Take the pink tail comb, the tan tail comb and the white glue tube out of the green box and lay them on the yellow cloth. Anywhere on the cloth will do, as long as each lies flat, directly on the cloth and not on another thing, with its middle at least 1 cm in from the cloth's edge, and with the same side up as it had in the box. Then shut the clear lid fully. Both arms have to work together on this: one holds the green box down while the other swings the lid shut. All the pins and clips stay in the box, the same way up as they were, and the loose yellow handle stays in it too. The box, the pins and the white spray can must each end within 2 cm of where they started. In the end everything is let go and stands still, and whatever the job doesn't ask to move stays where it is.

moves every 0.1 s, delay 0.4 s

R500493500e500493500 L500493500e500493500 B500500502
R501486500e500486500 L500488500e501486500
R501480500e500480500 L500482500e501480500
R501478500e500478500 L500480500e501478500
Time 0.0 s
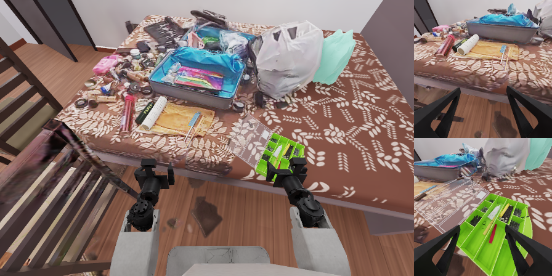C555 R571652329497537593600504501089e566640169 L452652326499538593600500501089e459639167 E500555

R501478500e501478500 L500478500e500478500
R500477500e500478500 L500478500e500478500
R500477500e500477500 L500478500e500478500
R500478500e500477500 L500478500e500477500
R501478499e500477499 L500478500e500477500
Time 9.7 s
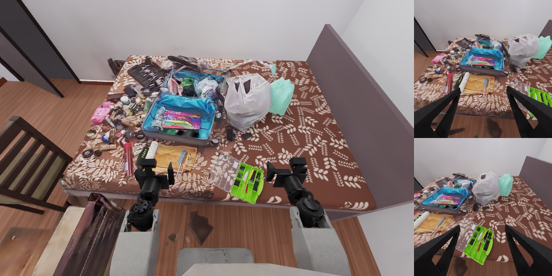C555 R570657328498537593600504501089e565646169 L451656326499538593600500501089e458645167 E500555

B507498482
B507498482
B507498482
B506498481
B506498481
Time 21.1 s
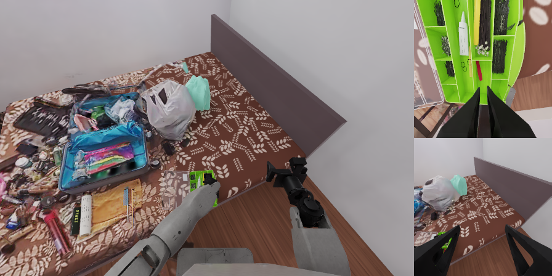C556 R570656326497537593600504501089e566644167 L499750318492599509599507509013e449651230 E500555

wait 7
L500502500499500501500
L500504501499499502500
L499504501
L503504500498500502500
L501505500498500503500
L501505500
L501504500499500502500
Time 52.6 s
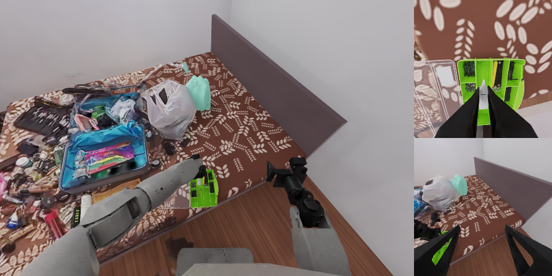C556 R570656326497537593600504501089e566644167 L486746346505599511599494509015e430635264 E500555

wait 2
L492491497501500500490
L485483496502500501490
L469477491504500501490
L459475488505499501490
L446478481503498502490
L440481480501498502490
L438487480500497502490
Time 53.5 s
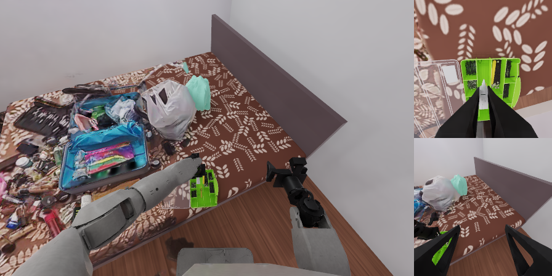C556 R570656326497537593600504501089e566644167 L484740346506599514600493507015e424633262 E500555

L439491480500497502490
L440497479499497502490
L441499478499497501490
L440499480499497501490
L439499480499497502490
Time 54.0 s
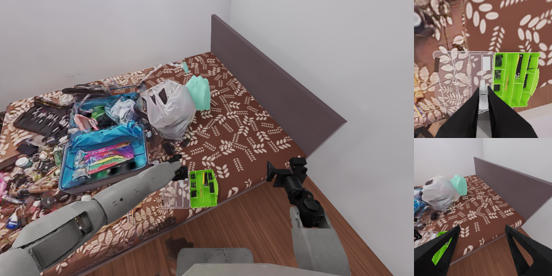C556 R570656326497537593600504501089e566644167 L462731339504598517599495509015e402627252 E500555

L440499480499497502490
L443499480499497501490
L442499480499497502490
L440499480499497502490
L440499481499497502490
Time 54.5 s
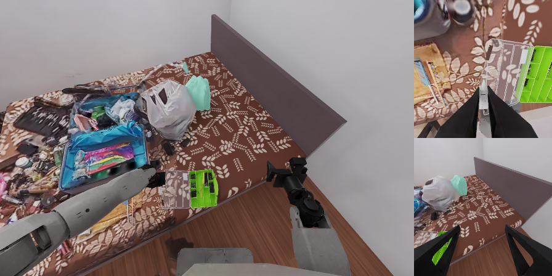C556 R570656326497537593600504501089e566644167 L431730329501599516599496515015e385617241 E500555

L438499480499497503490
L437499480499497502490
L438500480499497502490
L437501480499497503490
L439501480498497503490
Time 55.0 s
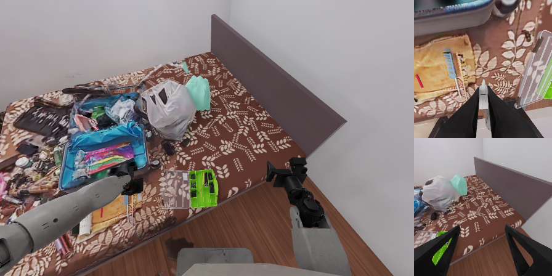C556 R570656326497537593600504501089e566644167 L405730320501599514598497519015e374607234 E500555

L444509480498497502490
L447516481499497502490
L456526483497498502490
L468533486496499500490
L484536493497499499490
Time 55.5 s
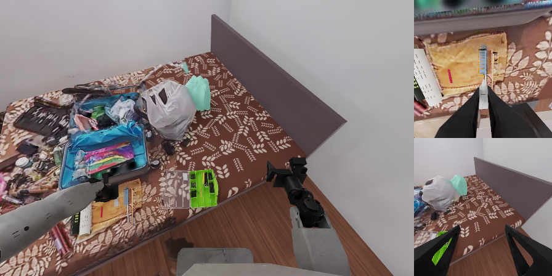C556 R570656326497537593600504501089e566644167 L376730312498599514597498524015e368600229 E500555

L493535497497500499490
L498531500
L499528503498500500490
L499522501
L500518502
